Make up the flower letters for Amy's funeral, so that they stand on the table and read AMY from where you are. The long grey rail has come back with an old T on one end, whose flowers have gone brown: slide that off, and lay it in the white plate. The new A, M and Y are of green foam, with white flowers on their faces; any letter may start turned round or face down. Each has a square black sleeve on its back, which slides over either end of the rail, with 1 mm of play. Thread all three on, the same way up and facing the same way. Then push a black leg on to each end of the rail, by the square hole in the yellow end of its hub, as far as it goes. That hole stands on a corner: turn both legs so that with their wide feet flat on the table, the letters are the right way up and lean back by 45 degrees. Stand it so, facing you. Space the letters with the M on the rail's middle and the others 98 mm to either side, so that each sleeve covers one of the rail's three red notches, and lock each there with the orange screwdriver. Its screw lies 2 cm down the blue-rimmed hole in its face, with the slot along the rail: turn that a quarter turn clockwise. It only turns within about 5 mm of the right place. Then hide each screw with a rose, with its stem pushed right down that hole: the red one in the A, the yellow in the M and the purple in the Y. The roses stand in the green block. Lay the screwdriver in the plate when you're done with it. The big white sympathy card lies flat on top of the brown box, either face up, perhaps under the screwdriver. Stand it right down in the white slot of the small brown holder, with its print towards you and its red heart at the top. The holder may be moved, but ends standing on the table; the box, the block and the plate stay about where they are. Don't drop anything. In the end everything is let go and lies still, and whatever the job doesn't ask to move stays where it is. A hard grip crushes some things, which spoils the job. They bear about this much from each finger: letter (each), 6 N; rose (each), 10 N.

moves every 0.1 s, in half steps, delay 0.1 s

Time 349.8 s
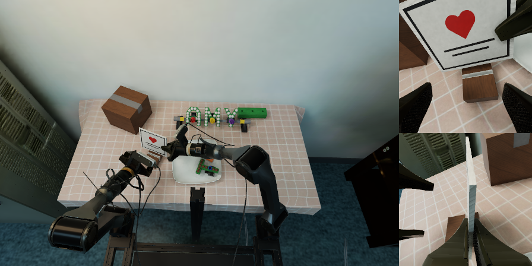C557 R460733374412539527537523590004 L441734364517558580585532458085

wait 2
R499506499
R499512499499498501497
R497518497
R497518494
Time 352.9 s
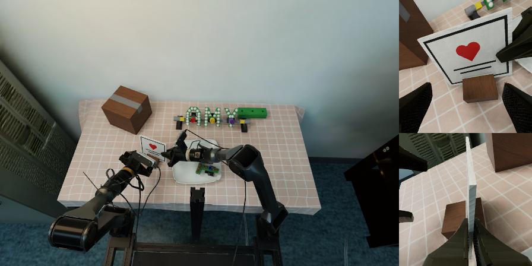C557 R458744372411540523535526590004 L441734364517558580585532458085

R500502500500498500523
R500502500500498500523
R500502500500500500515
hold
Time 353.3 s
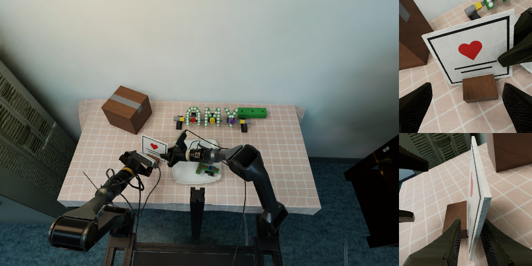C557 R458744371411539523535527590025 L441734364517558580585532458085

hold
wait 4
R521492497 L504518504492496491500
R543484491 L508536509484494485500
R570470485501502499500 L513550518477490475500
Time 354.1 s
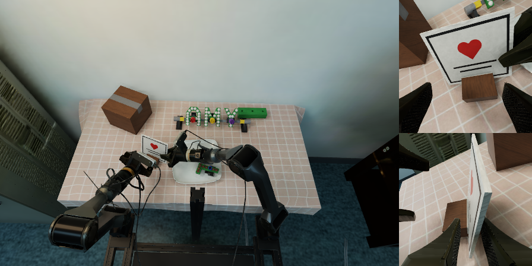C557 R462744370412541523536527589025 L441739364518563576587526457085

R587454488 L516554523475488469500
R602442523512518495500 L519544526479490471500
R612436557516532488500 L517536525483492475500
R625438581518546481500 L514528525492494485500
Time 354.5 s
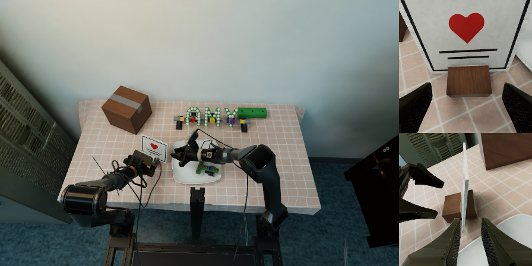C557 R478735375416542534545520587025 L444749365524571566591507460085

R637444591515556478500 L509526524498496491500
R651452579510560475500 L506522524
R658458564504560475500 L507520526507500499500
R665464542497558476500 L507520526507500499500
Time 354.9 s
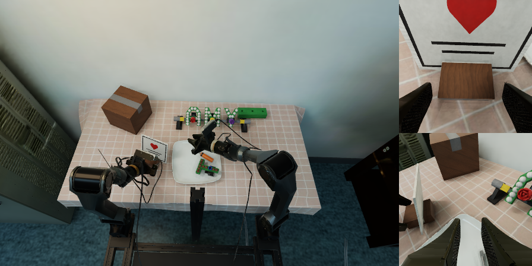C557 R503726389437548561572506569025 L445755367524573564592503462085

R670468523491556476500 L509520527508500500500
R666476498485552478500 L506508522507500499500
R661484478481548482500 L503498519507502499500
R628492465479538486500 L504492516506502500500
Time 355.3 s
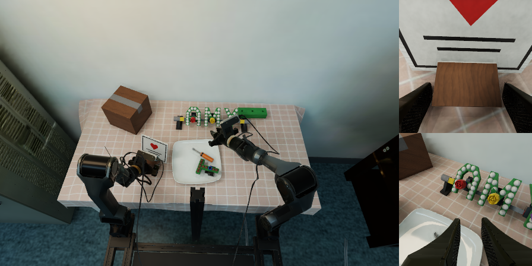C557 R527721390460556572588500548025 L446758368525572565592503461085

R599500461481530491500 L504492513
R558502471487516495500 L502492511
R531504483493508498500 L501494510
R513504491 L501494507
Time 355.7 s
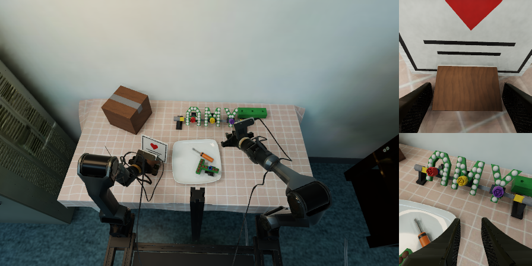C557 R539720386471563572592499538025 L446757370525571566592504461085

R509502492 L501496504
R507502493 L503498503
R507502493
R506502495
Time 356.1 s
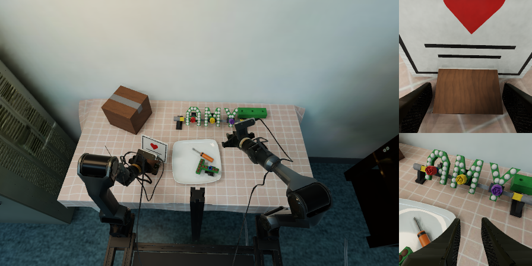C557 R539720386471563572593500538025 L446757370525571566592504461085

R503500497
hold
hold
hold
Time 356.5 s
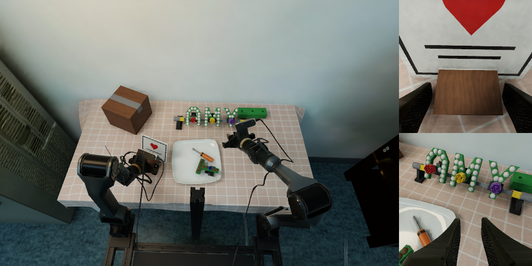C557 R540720385471564572593500537025 L446757370525571566592504461085

hold
L500500500501498499460
L499500501500498500460
L499500499500500500460
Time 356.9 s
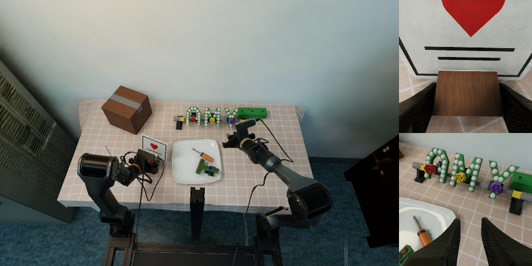C557 R540720385471564572593500537025 L446757371525570567592504461066

L499502499500500500460
L499502499500500500460
L499502499500500500460
hold
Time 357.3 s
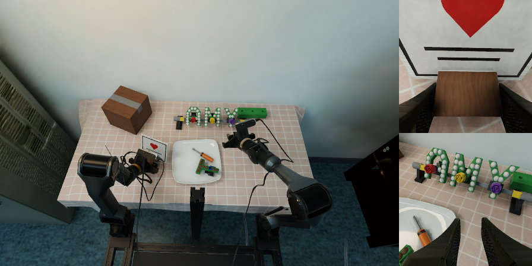C557 R540720385471564572593500537025 L446757371525570567592504461066

hold
hold
hold
hold
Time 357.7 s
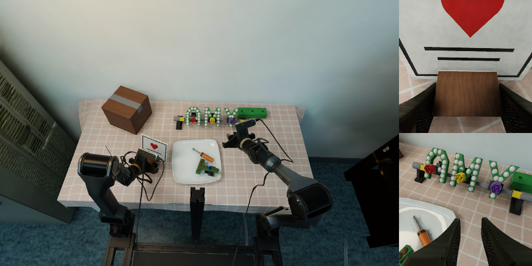C557 R540720385471564572593500537025 L446757371525570567592504461066

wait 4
L499498499497492500490
L499496501497484500490
L497496503497478500490
L497496503499476501490
L497496506500476500490
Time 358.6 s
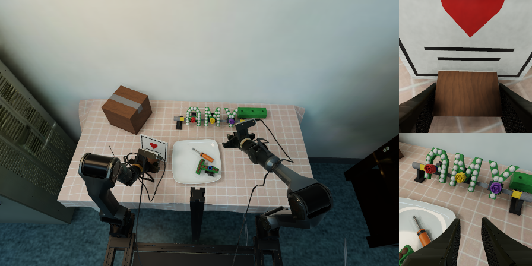C557 R540720385471564572593500537025 L446757371518570569596504471066

L497494506500474500490
L495494507500474500490
L498494507500474500490
L498494510500476500490
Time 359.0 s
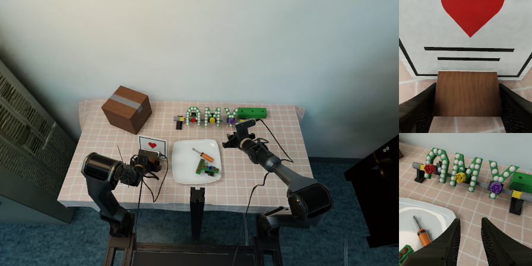C557 R540720385471563572593500537025 L445757371507570571599505485066

L499494511500476500490
L502494511499476499490
L504494513500476497490
L505496514500474497490
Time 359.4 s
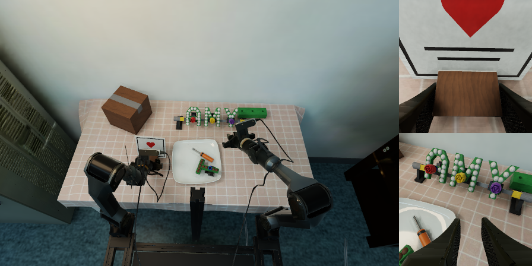C557 R540720385471563572593500537025 L444757372498571571600505497066

L505496514501474499490
L506496516501474499490
L505498514501472499490
L505500514501472499490
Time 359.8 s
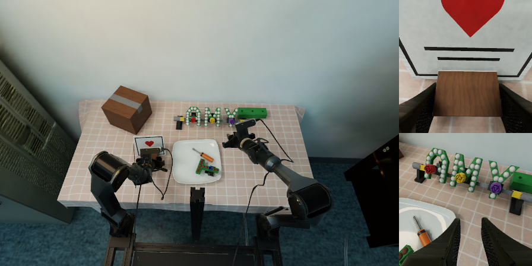C557 R540720385471563572593500537025 L444757373488570570599505512066

L504500513501472499490
L504500510501482499490
L507500507501492499490
L507500505
